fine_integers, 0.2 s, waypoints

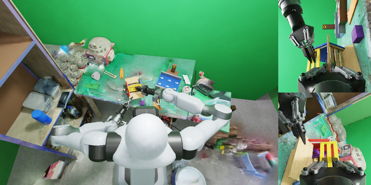R 509 35 151, 45 82 -36, 48 12 87, 12. L 449 65 95, 84 -55 1, 0 -1 -100, 6. Camera -128 30 1247, 48 -2 -88, -2 -100 1
50887,3508,15103,10646,22976,17336,1189,44893,6518,9506,-8775,16113,-16346,603

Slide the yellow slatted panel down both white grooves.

50211,3275,13942,10689,22987,17310,880,44893,6509,9503,-8777,16115,-16352,0
